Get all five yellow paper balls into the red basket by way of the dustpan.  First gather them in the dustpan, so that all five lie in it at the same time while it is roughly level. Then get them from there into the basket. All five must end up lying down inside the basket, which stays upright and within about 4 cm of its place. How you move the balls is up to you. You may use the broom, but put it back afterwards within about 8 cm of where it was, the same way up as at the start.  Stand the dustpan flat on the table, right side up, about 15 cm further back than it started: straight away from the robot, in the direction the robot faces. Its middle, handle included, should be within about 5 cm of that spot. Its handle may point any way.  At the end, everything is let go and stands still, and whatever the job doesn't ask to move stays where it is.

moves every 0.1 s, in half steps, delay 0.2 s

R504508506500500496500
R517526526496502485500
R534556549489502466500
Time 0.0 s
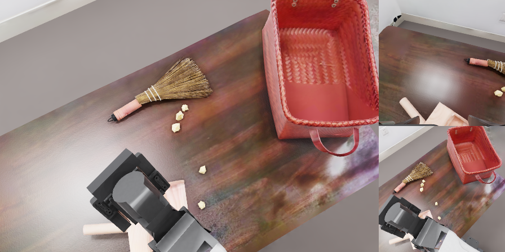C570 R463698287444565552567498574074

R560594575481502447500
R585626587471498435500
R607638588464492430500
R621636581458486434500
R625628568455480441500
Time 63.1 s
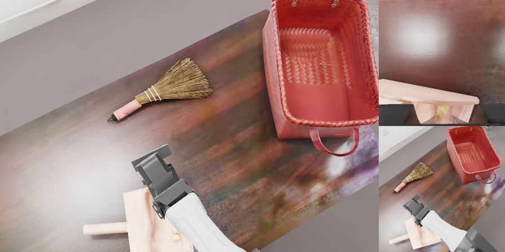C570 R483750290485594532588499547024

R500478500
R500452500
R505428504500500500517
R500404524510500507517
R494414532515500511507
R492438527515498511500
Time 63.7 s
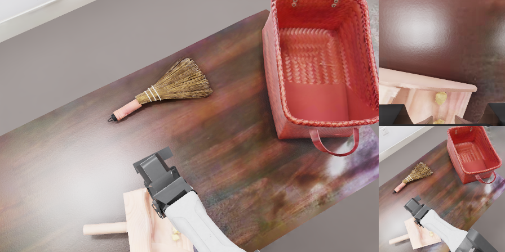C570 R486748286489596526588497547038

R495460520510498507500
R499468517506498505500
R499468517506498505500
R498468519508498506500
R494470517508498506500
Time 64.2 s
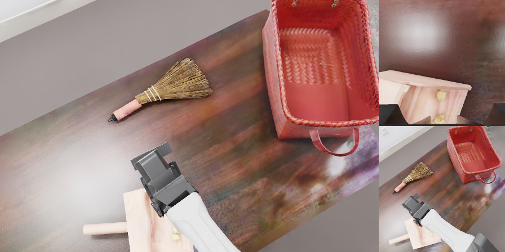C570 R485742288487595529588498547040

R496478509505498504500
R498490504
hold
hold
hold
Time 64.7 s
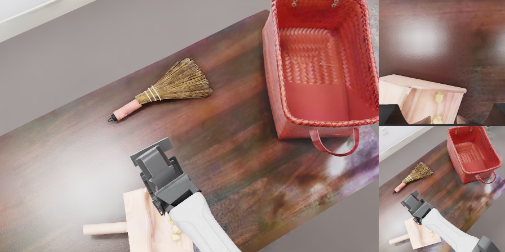C570 R485738290485594532588498548040

hold
R495474497498484504507
R492448494498468508507
R481428498500456513500
R472420498503450517500
R457432488501446516500
R447444477499444515500
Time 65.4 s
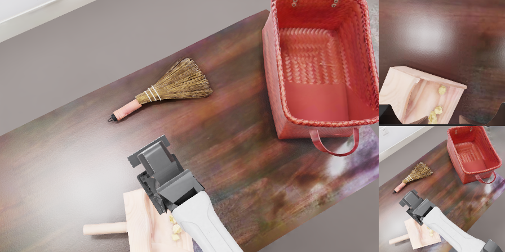C570 R484731289478594527581502559047

R433464468498442514500
R421482461498442514500
R416500454496442514500
R418516453493442510500
R421532456494444508500
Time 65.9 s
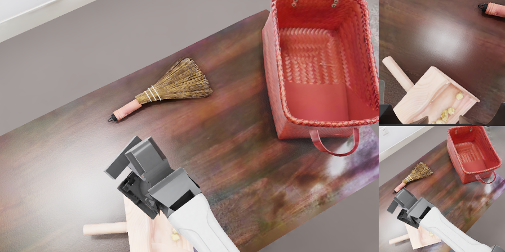C570 R474719285461590518556508582047

R422540459494444508500
R429548462495446511500
R440554467494452508500
R456552471495460506500
R470556470493466501500
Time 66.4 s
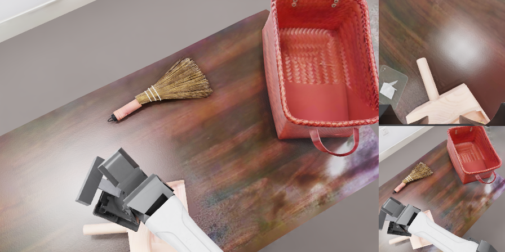C570 R460723278451587501525513596047

R478558472494470499500
R485560471493474497500
R491560472491476496500
R492556474491480496500
R491554476493482497500
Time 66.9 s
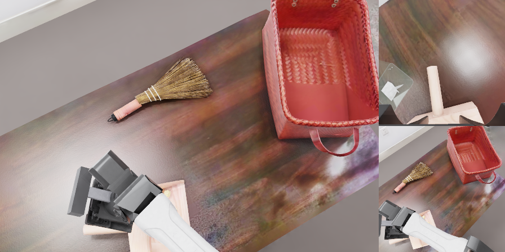C570 R454727276446584492506513599047

R496550476494486495500
R497550474492486494500
R496552476492484494500
R498550477492486494500
R501546478493490492500
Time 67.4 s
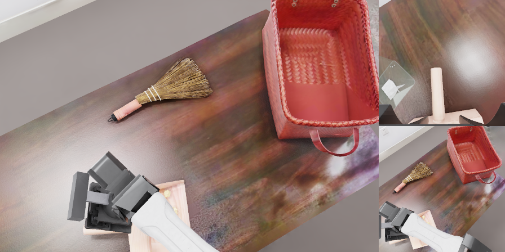C570 R452730275445583488498513599047

R501540478493492492500
R503540479493494492500
R503540479493496492500
R503538479493496492500
R504532482493498492500
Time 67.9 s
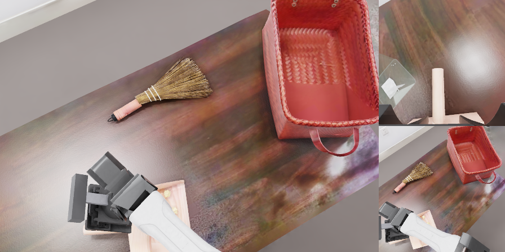C570 R451731275446583485494514599047

R502518490
R501506498
hold
hold
R489520495500500500508
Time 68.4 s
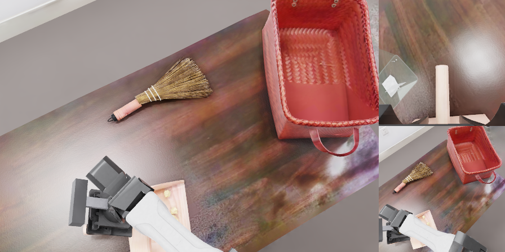C570 R452735273449584482493517598047

R480534491500500500508
R484534486
R491532487
R489526495
R489524495
R495520496
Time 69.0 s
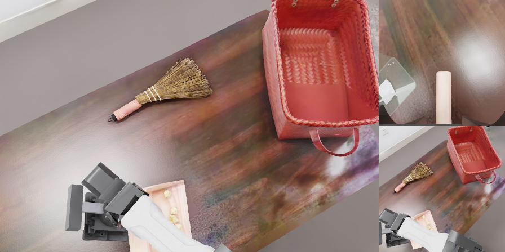C570 R448741271448583481491516598055

R496516498500504496495
R496514500499504497495
R494516499
R495516497
R495516497
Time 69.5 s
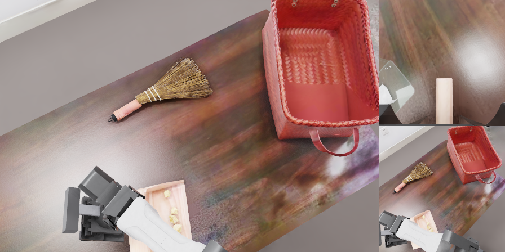C570 R445744270447583481491517598048

R496514498
R500510500
R504506502
R503504504
R503502504
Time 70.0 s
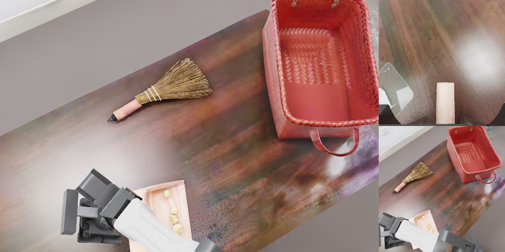C570 R444747269447583480491518598049

R505502504
R503502504
R503502504
hold
hold
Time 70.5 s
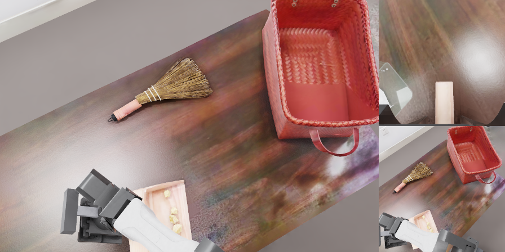C570 R444747269448583481492517598049

hold
R500500500500500500460
R500500500500500500460
R500500500500500500466
R500500500502500501479
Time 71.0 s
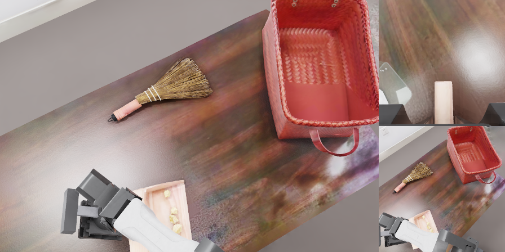C570 R444747269448584482493517598028

R499500502502500501479
R500500500500500500479
R516484512
R530470525
R548466538
R560462560
R560456570509498509490
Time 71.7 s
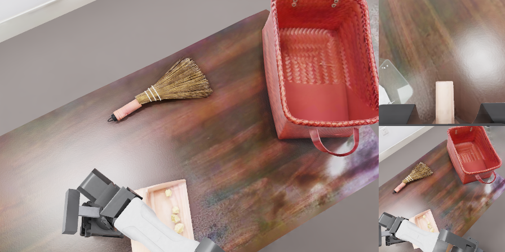C570 R447747269451585480492519598022

R537452557511496514490
R533452556512492517490
R536452559510492516490
R547454569510494516490
R529454565514494518490
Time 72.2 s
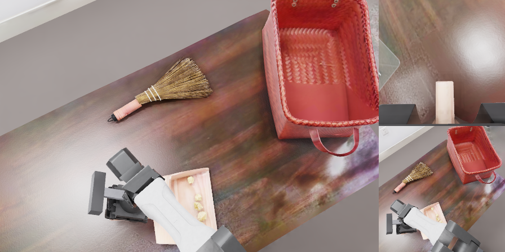C570 R462748278454586479496522597022

R522462561514492518490
R518468555513492515490
R522474552511494514490
R519480549510496511490
R513482542508496511490
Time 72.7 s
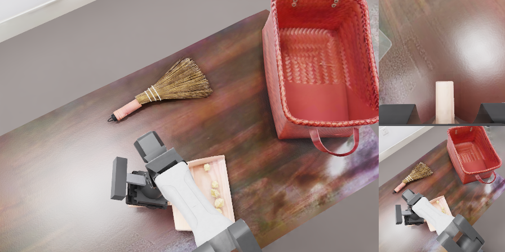C570 R472746286452585480494520598022

R508480539506496510490
R506480538507496508490
R504480537509496509490
R503482535510496507490
R504486533510496507490
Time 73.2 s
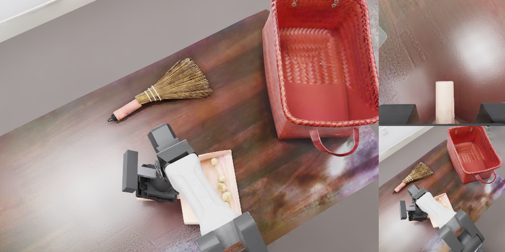C570 R476747290450584479494521598022

R503492530509498504490
R502498529509498504490
R502498528510496502490
R502496528510496502490
R502496528510496502490
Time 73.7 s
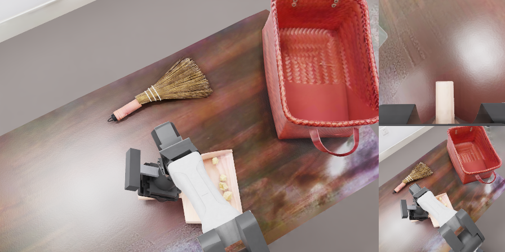C570 R477747290449583478494521597022

R502496528510496502490
R502496528510496502490
R502496528510496502490
R501496527510496502490
R500496522508496502490
R500496513506498501490
R499496506
R500496504
R500496504
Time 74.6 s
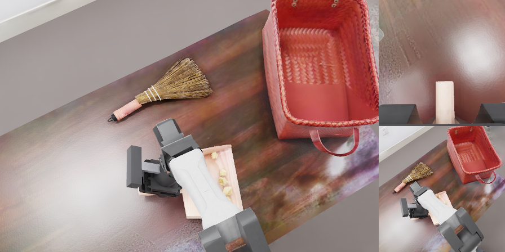C570 R477747293448583480492518598022

R498496504
R498496504
R500496504
R499496502
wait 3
R500498500500500500530
R500498500500500500530
R499496497500500500527
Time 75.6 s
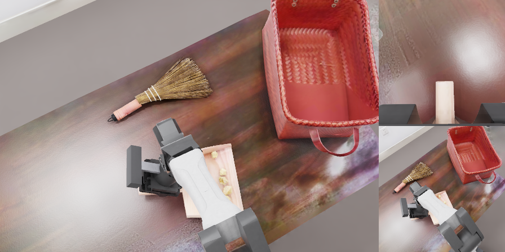C570 R477747294448583481491517598022

R496496489495502502506
R494496488494504504500
R494496488494504504500
R494496488494502504500
R496496489494502504500
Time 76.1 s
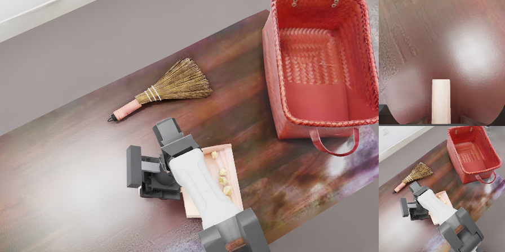C570 R477747295450585483491514599051

R499494493510504498500
R503494499525508490500
R512494499536510484500
R519502492538512476500
R527512490538514471500
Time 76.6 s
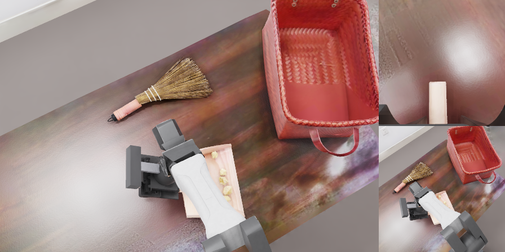C570 R476745297448585492493505600051

R530516492539516470500
R531516495539518470500
R533514496539518470500
R534514498541518469500
R535516501543518470500
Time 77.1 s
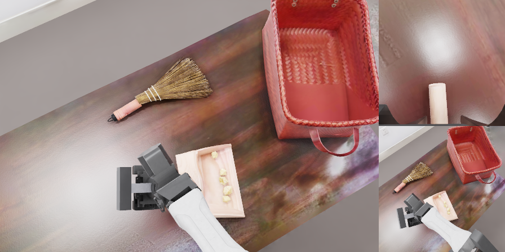C570 R476743297456588520498476597051

R537516502543520470500
R539516503543520470500
R539514503546520469500
R538512505548520469500
R539510505548520469500
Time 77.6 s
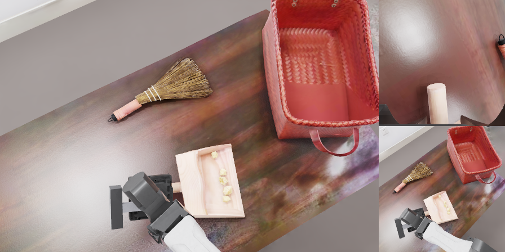C570 R476744298469582548499449586051

R542510504546522469500
R545516503545522466495
R547524503543520465495
R547524500531516468500
R545518495515512472500
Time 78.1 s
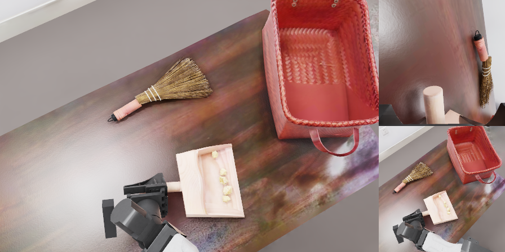C570 R477742301480563575501424565045

R534516494507508477500
R523516493502504481500
R519518492501500485500
R516520490498500486500
R513518491499498488500
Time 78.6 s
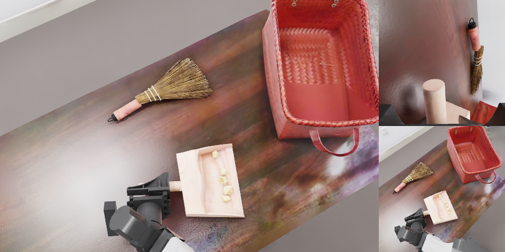C570 R480743301490556582499418557045

R510512494500500491500
R506508496
hold
hold
hold
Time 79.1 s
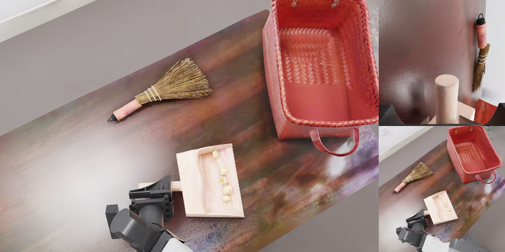C570 R482745300493557582494418557045

hold
R497498505499502502500
R498498510499506502500
R496498509499506502460
R495494511501504503460
R493492510502504505470
R495498506498502504479
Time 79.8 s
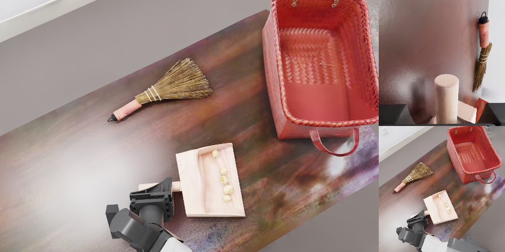C570 R483745300495557582493418557027

R496498505498502504479
R495498506498502504479
R493478506500502500490
R491460505500500496490
R491426505502500490490
R490392506508500488490
R483396512514500498490
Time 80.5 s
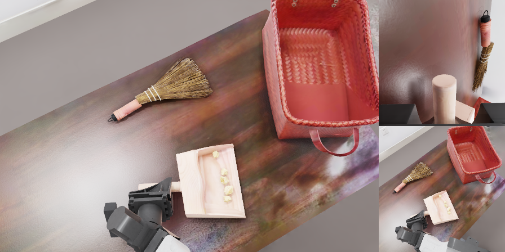C570 R483745300499560580489421560022

R479414517521502508490
R490444513515502505490
R499460506513502500490
R498460508513502502490
R498460508513502502490
